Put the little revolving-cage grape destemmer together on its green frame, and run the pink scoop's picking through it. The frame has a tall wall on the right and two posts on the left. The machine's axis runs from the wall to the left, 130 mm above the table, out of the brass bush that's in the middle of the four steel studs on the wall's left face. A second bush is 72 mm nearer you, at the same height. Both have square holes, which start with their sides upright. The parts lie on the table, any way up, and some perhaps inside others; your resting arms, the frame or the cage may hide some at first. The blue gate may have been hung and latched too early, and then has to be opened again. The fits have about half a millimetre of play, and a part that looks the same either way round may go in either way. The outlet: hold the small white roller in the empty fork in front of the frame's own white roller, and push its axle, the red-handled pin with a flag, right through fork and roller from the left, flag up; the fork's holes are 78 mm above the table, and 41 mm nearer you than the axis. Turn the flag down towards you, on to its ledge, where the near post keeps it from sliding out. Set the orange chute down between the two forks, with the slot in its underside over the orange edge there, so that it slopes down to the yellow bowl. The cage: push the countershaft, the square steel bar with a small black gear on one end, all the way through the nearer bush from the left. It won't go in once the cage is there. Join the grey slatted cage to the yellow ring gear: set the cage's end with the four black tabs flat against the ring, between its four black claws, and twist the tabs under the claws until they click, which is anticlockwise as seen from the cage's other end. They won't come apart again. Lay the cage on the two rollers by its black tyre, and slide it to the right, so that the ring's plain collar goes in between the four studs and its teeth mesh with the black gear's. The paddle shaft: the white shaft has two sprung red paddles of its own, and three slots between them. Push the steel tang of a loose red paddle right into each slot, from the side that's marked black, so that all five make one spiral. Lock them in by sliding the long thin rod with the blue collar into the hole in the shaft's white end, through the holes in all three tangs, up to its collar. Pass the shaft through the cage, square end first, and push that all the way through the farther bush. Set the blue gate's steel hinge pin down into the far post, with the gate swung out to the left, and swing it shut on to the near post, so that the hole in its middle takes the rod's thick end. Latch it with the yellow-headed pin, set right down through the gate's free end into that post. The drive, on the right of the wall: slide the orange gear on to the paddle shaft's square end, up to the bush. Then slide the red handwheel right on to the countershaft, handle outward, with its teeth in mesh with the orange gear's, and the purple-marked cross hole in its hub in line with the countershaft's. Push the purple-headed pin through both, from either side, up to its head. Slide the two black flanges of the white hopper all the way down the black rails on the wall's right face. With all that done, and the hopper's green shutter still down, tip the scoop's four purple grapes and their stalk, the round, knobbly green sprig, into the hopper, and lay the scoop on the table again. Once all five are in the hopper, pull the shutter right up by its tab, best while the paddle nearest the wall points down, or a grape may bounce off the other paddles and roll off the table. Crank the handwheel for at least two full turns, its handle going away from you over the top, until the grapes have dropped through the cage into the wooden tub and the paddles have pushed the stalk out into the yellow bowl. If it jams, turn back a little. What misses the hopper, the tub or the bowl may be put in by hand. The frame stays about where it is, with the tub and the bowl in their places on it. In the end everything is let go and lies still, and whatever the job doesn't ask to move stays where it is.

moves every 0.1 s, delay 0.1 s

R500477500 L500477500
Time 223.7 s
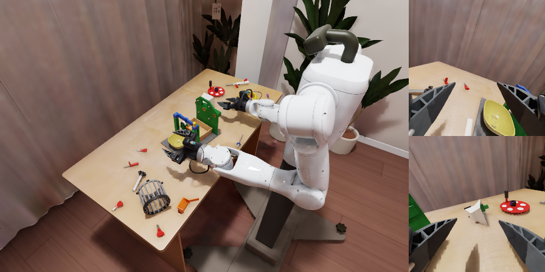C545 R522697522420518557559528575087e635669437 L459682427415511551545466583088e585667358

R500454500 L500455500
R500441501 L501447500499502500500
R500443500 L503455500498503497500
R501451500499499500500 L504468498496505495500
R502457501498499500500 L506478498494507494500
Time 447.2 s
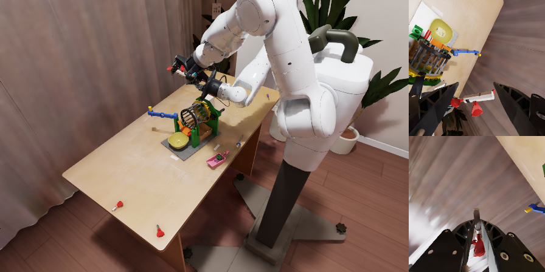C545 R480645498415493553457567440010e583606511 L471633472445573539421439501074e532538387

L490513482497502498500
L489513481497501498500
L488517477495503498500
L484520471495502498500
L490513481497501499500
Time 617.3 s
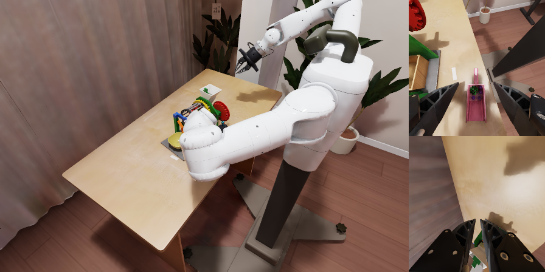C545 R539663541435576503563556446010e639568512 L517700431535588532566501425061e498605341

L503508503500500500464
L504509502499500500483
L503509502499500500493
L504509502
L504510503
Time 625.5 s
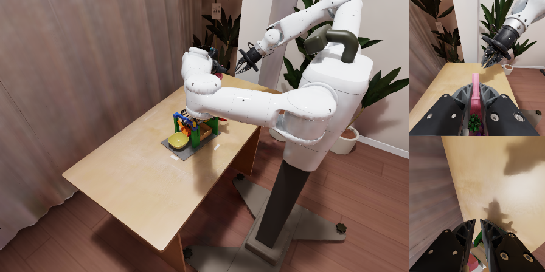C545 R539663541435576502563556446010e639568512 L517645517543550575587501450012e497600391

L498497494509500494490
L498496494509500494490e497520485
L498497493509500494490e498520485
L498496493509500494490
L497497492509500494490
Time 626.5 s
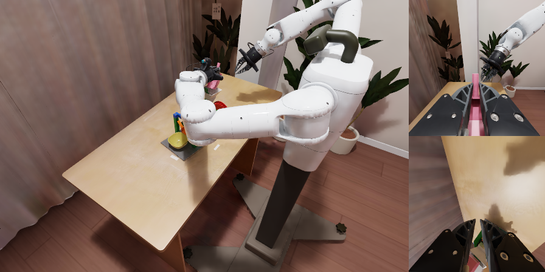C545 R539663541435576502563556446010e639568512 L514639510550513586586502450012e495614378

L493497491510499493490
L493498490510499493490
L495501493506500495490
L495500494505500496490e504514497
L495497495507499496490
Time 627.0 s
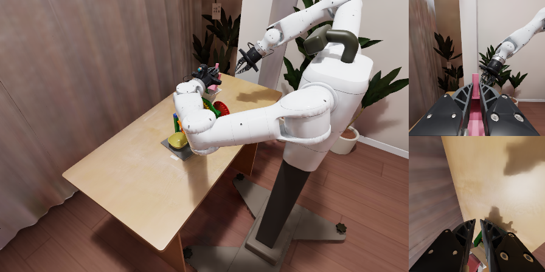C545 R539663541435576502563556446010e639568512 L512637506550495586586502450013e497621376

L496498494507499495490
L497500496504500497490
L497500496504500497490
L497497495506500496490
L496499495506499495490
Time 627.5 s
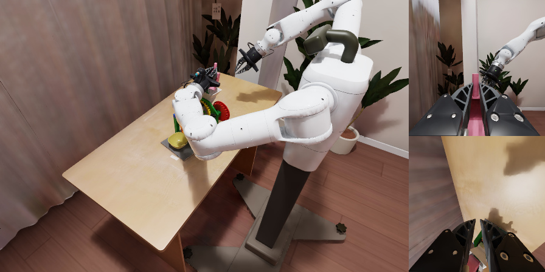C545 R539663541435576502563556446010e639568512 L510636504550483585586502450013e498626375

L497500497503499497490
hold
hold
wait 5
L504499506493500504490
L507499512486500508490
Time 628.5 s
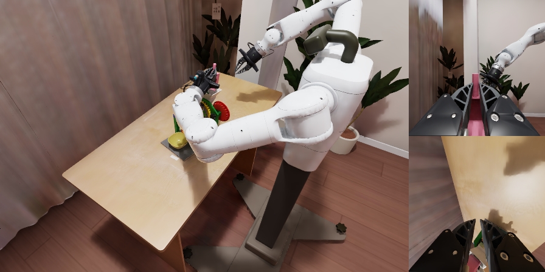C545 R539663541435576502563556446010e639568512 L509636503548480585587500451013e499627375

L509494514485501510490
L509496514484501510490
L508496514484501511490
L510494514484501511490
L508494510484501511490
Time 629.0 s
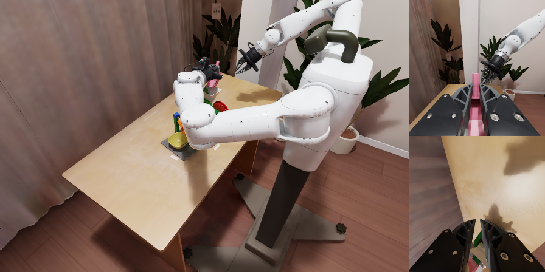C545 R539663541435576502563556446010e639568512 L513636510549515586587499451013e495615377

L507494506485502511490
L501496489487504510490e498481500
L496497472490506508490e497485488
L491497468492505507490
L492501468492505507490
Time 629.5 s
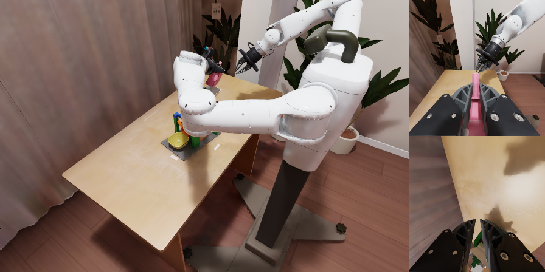C545 R539663541435576502563556446010e639568512 L514635504550543575583500445013e494604377

L494505466492505506490
L493508466492504506490
L496514469493502506490
L499519471493501505490
L501522472493500504490
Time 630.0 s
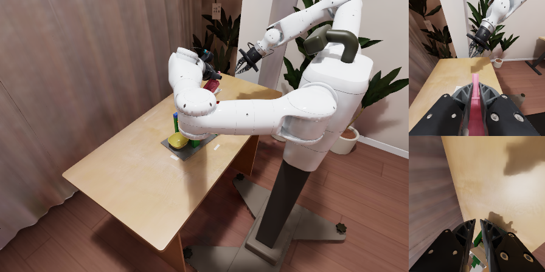C545 R539663541435576502563556446010e639568512 L512641486549559564579500439013e493598367

L502524475494499504490e501508480
L503528477495498504490e501511480
L505529478495497503490
L503520484497498502490
L503520484497498502490
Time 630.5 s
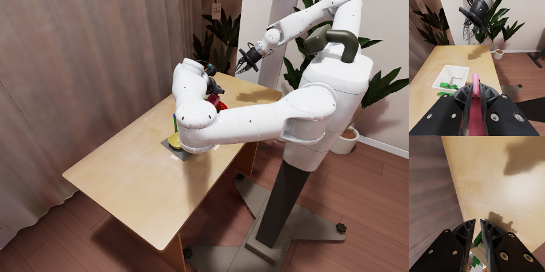C545 R539663541435576502563556446010e639568512 L513653475544567560582499442013e493601358

L503526480495497503490
L505531476494497502490
L504521484496499501490
L503521484496498502490
L503525481496497503490
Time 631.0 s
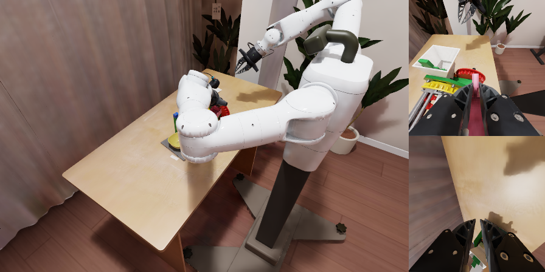C545 R539663541435576502563556446010e639568512 L514663467539572557584498446013e494603352

L505531476495497503490
L503521483496498502490
L504520484496499501490e503509491
L503525481495498503490e504511489
L505530477495497503490
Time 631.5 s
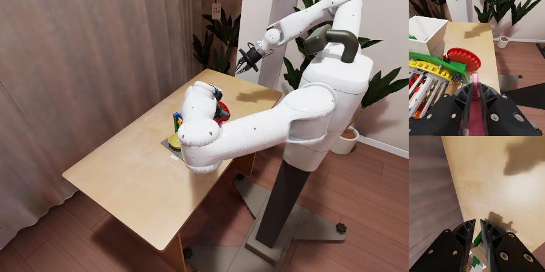C545 R539663541435576502563556446010e639568512 L515677457532579553587498450013e496606346

L504519485497498501490
L504521483496498501490
L503526480495497503490
L505531475494497503490
L504520484497498501490
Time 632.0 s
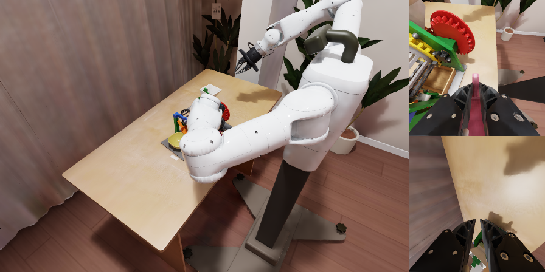C545 R539663541435576502563556446010e639568512 L517689447525584548589499455013e498609342

L504521484497498501490
L503524482496498503490
L505525480495498502490
L504520485496498501490
L502512491
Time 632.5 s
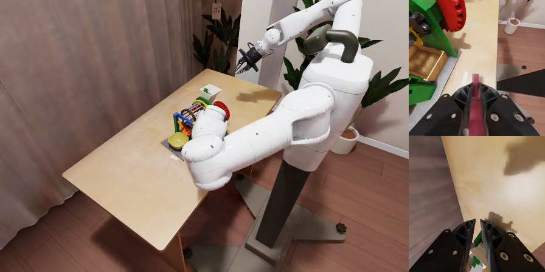C545 R539663541435576502563556446010e639568512 L518698440521587544591499458013e500611339

L502511495
L500512498
L500513497
L500511499
L500510499
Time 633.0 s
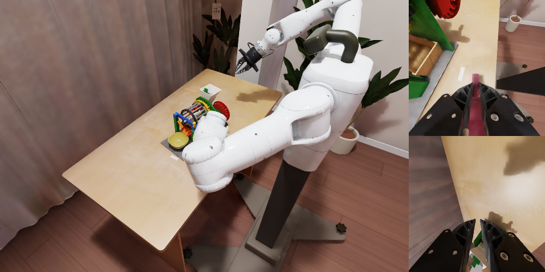C545 R539663541435576502563556446010e639568512 L519704438521588543591498459013e500613339

L499509499
L499509499
L500509499499500501490e502508500
L500507499e502507500
L500503500
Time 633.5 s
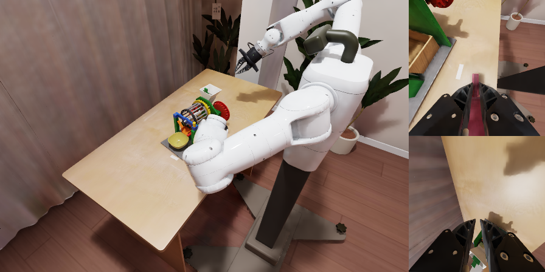C545 R539663541435576502563556446010e639568512 L519708437520588543591499459013e500615339

hold
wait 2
L499503500
L500506500499500501490
L500506500
L500506500
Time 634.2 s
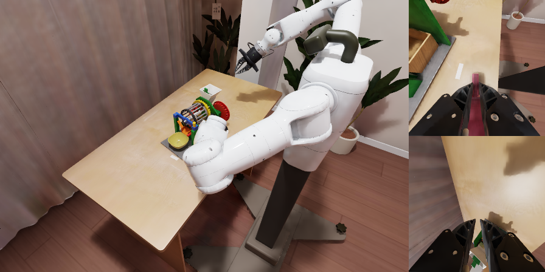C545 R539663541435576502563556446010e639568512 L519709437520588542591499459013e500616340

L499506499
L500506499
L501506499
L500500500
L500500500
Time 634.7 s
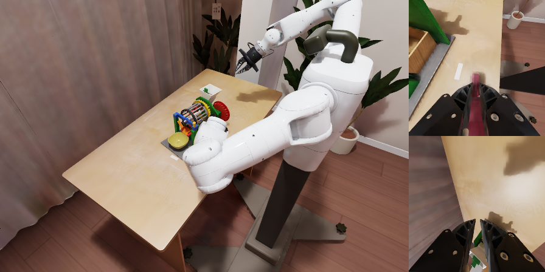C545 R539663541435576502563556446010e639568512 L519711438520588542591499459013e500617341

hold
hold
hold
hold
R500500500500500500527 L500500500501500500525
R500500500500500500527 L500500500501500500525
